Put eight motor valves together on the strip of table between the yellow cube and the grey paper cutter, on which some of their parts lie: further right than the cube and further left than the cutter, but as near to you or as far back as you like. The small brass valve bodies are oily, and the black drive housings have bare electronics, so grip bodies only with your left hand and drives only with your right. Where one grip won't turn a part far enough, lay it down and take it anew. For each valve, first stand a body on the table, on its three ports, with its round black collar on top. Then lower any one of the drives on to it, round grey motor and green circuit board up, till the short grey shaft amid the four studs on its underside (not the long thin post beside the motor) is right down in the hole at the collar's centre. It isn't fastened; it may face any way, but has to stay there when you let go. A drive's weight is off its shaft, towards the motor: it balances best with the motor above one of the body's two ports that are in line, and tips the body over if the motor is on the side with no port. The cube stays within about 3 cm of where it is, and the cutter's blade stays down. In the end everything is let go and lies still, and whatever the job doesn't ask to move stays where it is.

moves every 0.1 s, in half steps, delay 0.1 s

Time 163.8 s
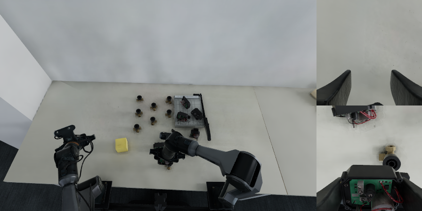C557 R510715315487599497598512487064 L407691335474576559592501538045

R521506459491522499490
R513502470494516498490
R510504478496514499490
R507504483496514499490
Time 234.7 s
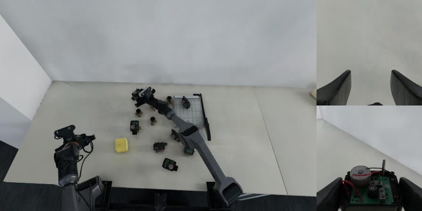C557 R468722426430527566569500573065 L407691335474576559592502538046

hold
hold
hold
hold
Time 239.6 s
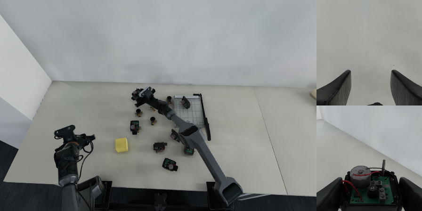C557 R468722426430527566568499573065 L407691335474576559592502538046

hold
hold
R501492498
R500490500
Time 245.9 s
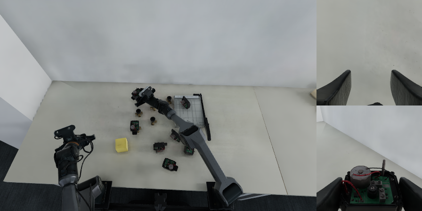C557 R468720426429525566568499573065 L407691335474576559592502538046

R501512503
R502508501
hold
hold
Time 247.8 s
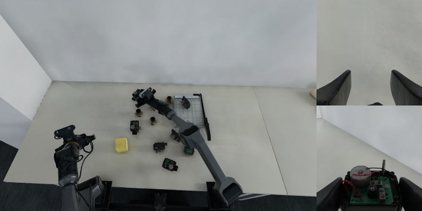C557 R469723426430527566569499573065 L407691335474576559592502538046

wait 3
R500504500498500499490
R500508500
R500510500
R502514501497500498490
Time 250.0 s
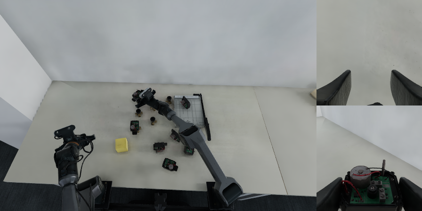C557 R468724426430528566568500573065 L407691335474576559592502538046

hold
hold
hold
R503502499498502499516
R503502499498502499516
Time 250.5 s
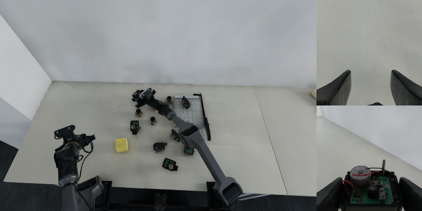C557 R468724426430528565568500573065 L407691335474576559592502538046

R502502501498502499511
R500502500
R501502498
hold
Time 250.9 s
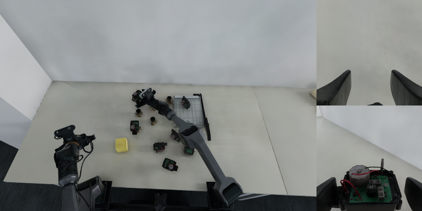C557 R469725426430528566569501573080 L407691335474576559592502538046

R522482481
R545458465503502499500
R557442461511506488500
R561430466520508477500
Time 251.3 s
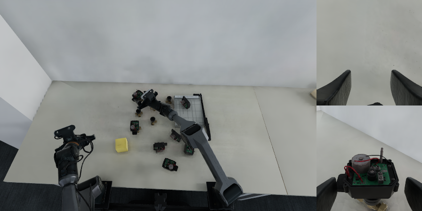C557 R472725422432532566569500572080 L407691335474576559592502538046

R544444477521506466513
R531462482518504459513
R524478482514504454506
R517486478512500453500
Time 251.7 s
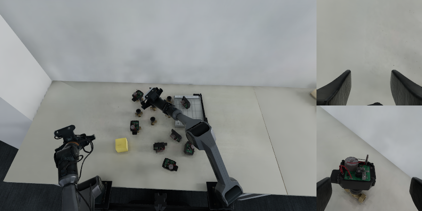C557 R482714418441537572570478568092 L407691335474576559592502538046

R516488472511498452500
R517486471508496452500
R521486466506496451500
R523484462506494451500
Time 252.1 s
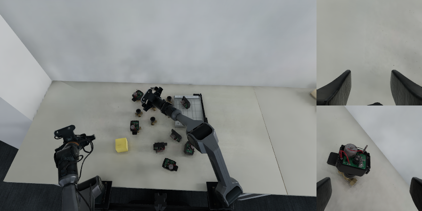C557 R485711414452548574560457567092 L407691335474576559592502538046

R525484459505490450500
R525484456503488449500
R527486453500486450500
R527488449498488453500
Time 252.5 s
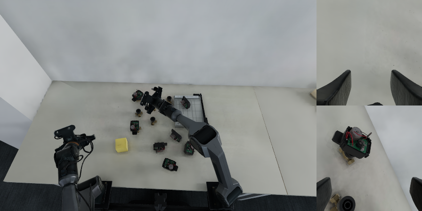C557 R489708408463558573541440569092 L407691335474576559592502538046

R529494447496486452500
R531498444492484454500
R532506442490482454500
R531512439490482454500
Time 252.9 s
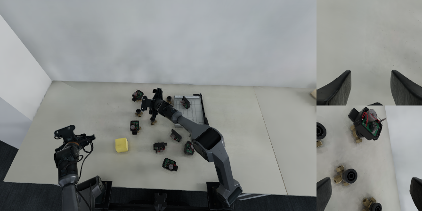C557 R493706401473567570521433572092 L407691335474576559592502538046

R533518437489480456500
R532520435486480457500
R535518434486478457500
R536516433485478458500
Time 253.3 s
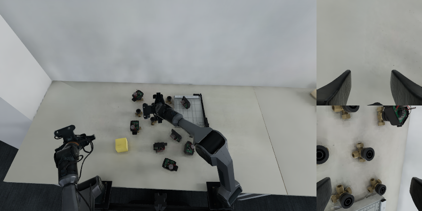C557 R499708390486577562493437577092 L407691335474576559592502538046

R536516433482478462500
R536514433481476461500
R537514431480476462500
R539512428480474462500
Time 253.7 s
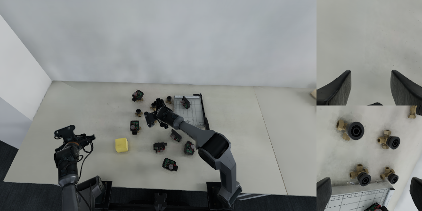C557 R505709379497585553470449580092 L407691335474576559592502538046

R541510429479474464500
R542508427477474463500
R542508427476472464500
R541506424475472466500
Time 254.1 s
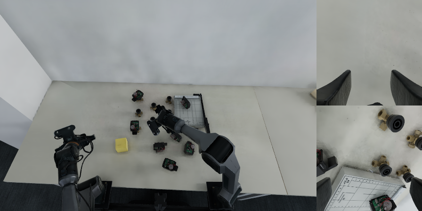C557 R511710368507590544449466579092 L407691335474576559592502538046

R542506427474474468500
R536504435476476472500
R530504445478480478500
R522514460484486484500
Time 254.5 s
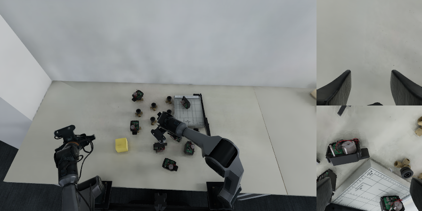C557 R518710357517593534434485574092 L407691335474576559592502538046

R519522472488490489500
R515526478491492492500
R511524483493494493500
R506520487493494496500
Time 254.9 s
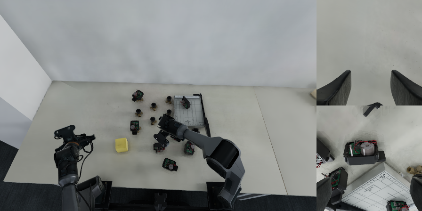C557 R521713353522593529430494571092 L407691335474576559592502538046

R505520489495494497500
R504520491495492497500
R504522491495494497500
R500516493497494498500
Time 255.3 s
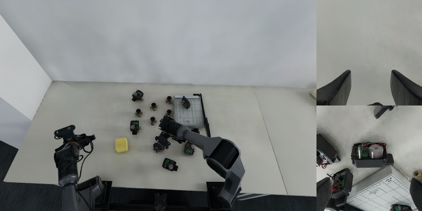C557 R523715351524593527429498570092 L407691335474576559592502538046

R498512496
R497510498
R496508499
R496508499
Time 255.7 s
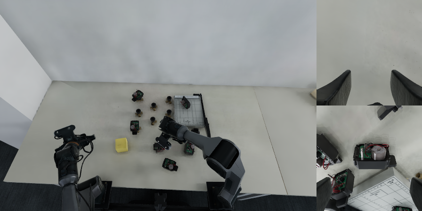C557 R524715351524593526428499569092 L407691335474576559592502538046

R497508498
R498506499
R498506499
hold
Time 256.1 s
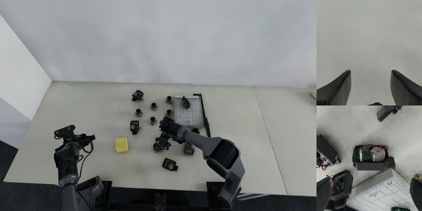C557 R523716350524593527427499568092 L407691335474576559592502538046

hold
hold
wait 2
R504528505
R508558510500502500500
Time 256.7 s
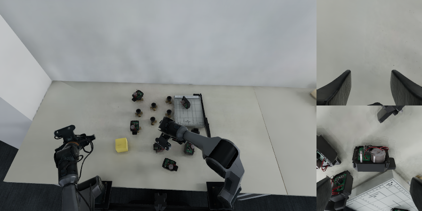C557 R523716350524593526427500568092 L407691335474576559592502538046

R510580514
R513586516
R513566516
R513550516
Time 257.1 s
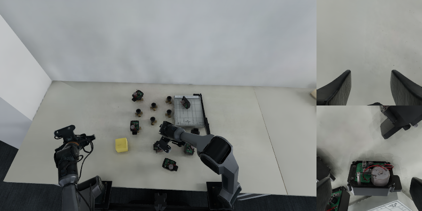C557 R524730351524594525426501567092 L407691335474576559592502538046

R512542515
R513534513
R512526511
R509514508503504499484
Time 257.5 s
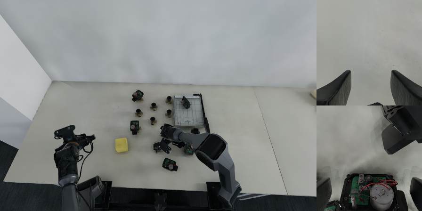C557 R524737352523594526426500567092 L407691335474576559592502538046

R507504507503504499484
R508500506501504498493
R508500506
R508500506
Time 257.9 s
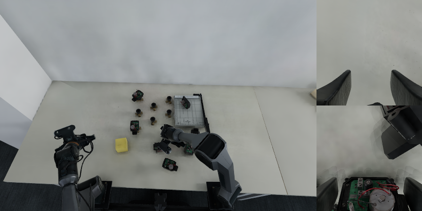C557 R525738353523594526426499568077 L407691335474576559592502538046

R508498506
R507498504
R503498502
R502498501501500498474
R502498501500500500474
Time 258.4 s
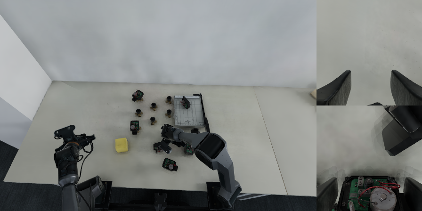C557 R525738353524594526427499568071 L407691335474576559592502538046

R500498500500500500487
R500498500500500500487
R500498500500500500487
R499470497498502503490
R501442496497504505490
R498446489488516514490
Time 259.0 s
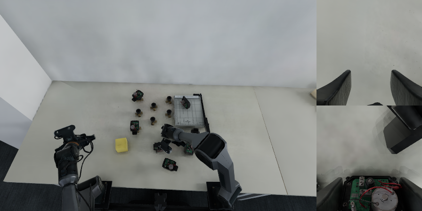C557 R526737353524594526428500569065 L407691335474576559592502538046

R491460484481524521490
R485482483477528528490
R481492482476530532490
R475490488478530536490
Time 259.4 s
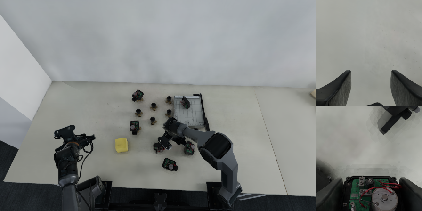C557 R526732352519597515436500577065 L407691335474576559592502538046

R470486492480528537490
R462480499481528538490
R459476504483528539490
R457472510485528540490
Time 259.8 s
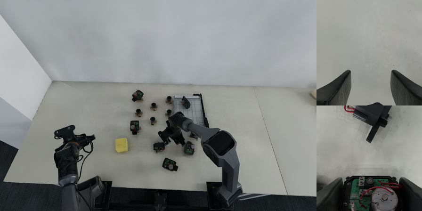C557 R523732351500600500453500588065 L407691335474576559592502538046

R458468513486526542490
R456466519488526543490
R456464523488526543490
R458464530490528544490
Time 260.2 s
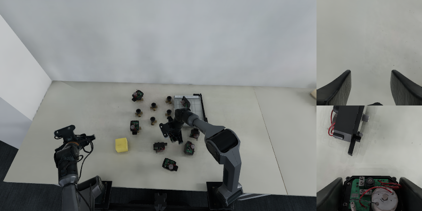C557 R518728353479598494468499595065 L407691335474576559592502538046

R460468534490528544490
R466474540491530542490
R469478546492530540490
R475478555495532540490
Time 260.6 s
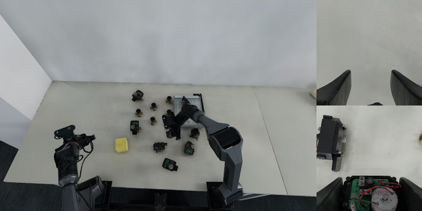C557 R514725358457590494485500599065 L407691335474576559592502538046

R479476563496534541490
R486474570499538540490
R492472577502538540490
R500470582504540537490
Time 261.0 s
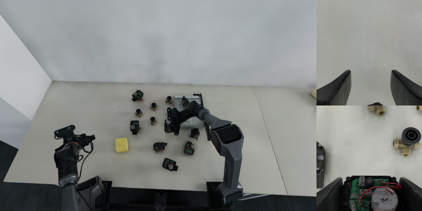C557 R512723367439579500505503600065 L407691335474576559592502538046

R506472584505540535490
R516472588504542534490
R521472587505540532490
R515474563506528523490
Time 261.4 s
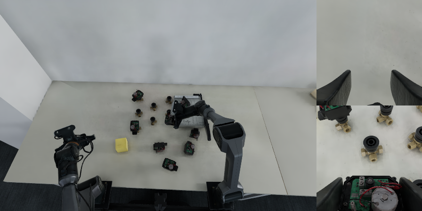C557 R515721379428568515526506596065 L407691335474576559592502538046

R513476559507526519490
R510476557508524517490
R511478556508524517490
R509478547508518513490
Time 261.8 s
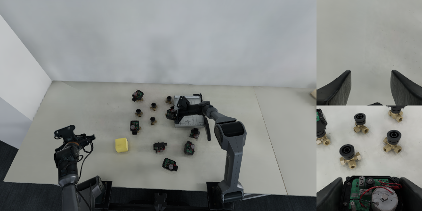C557 R518720388425561527539508592065 L407691335474576559592502538046

R496480538506512509490
R484482530506508506490
R479484524504506505490
R479486520503506507490
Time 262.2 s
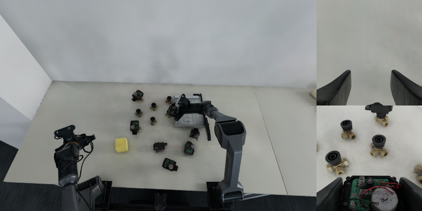C557 R520719393425558533545508589065 L407691335474576559592502538046

R476486515503504507490
R474486514503504507490
R477484513504502505490
R479484513
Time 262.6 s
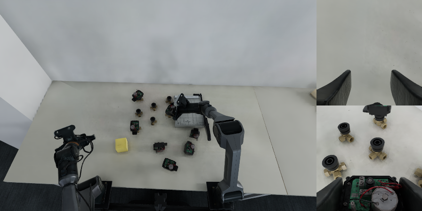C557 R517719394425557534546508588065 L407691335474576559592502538046

R481484511
R486484510
R487484508
R489484509
